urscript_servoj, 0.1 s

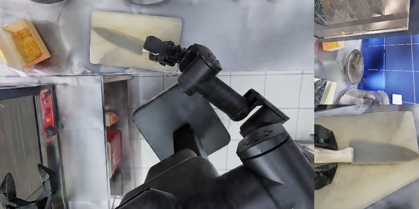R joints 11 -16 14 -123 14 65 32, 372 -155 27, 46 31 -83, 57 -82 0, 26. L joints 83 10 58 -158 51 4 -24, 270 334 385, 93 -26 -27, -28 -96 -4, 95. Camera 249 -161 868, -10 14 -98, -55 -83 -6
servoj([0.2001, -0.2842, 0.2515, -2.1463, 0.2489, 1.1379, 0.5513]) # right
rq_move(185) # right
servoj([1.4402, 0.1741, 1.0205, -2.7545, 0.8842, 0.0746, -0.4231]) # left
rq_move(0) # left

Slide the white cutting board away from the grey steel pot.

servoj([0.2037, -0.3088, 0.2455, -2.2290, 0.2522, 1.2041, 0.5789]) # right
rq_move(255) # right
servoj([1.4339, 0.2479, 0.8945, -2.7177, 0.6807, -0.0082, -0.4092]) # left
